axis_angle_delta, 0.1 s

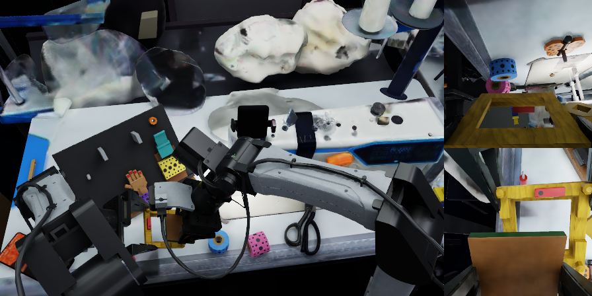R 207 151 140, -10 53 -84, 100 5 -8, 59. L 223 221 109, 9 -75 -66, 99 1 13, 82. Camera -95 109 820, 58 -7 -81, -13 -99 0

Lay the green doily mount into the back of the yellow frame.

right position: 0.3 0.8 1.3; rotation: 0.85 -0.43 0.30 5.2; gripper: 4.6
left position: -0.7 -1.2 0.3; rotation: -0.92 0.39 0.00 3.8; gripper: 6.8
